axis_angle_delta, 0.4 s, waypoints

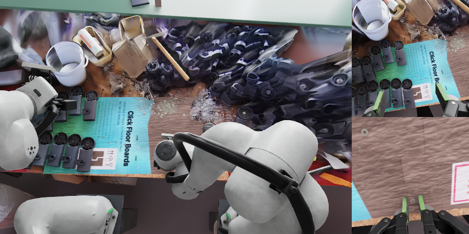R 210 7 17, 1 0 -100, 2 -100 0, 21. L 345 363 400, 46 0 -89, -2 -100 -1, 87. Camera 33 -35 1141, 35 2 -94, 4 -100 -1

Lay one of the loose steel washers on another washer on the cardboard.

right position: 0.0 0.1 -0.4; rotation: 0.09 -0.99 -0.07 0.1; gripper: 2.2
